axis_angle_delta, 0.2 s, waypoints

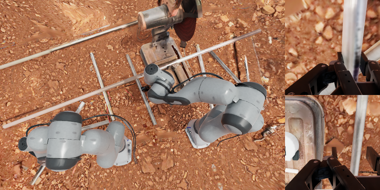R 322 3 178, 0 -3 -100, -19 98 -3, 50. L 103 730 60, 5 -5 -100, 64 77 0, 28. Camera -36 133 1264, 29 -6 -96, -19 -98 0

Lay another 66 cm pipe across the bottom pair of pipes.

right position: -0.2 -0.6 0.4; gripper: 5.0
left position: 0.0 -0.2 0.6; rotation: 0.40 0.54 -0.74 0.7; gripper: 0.0
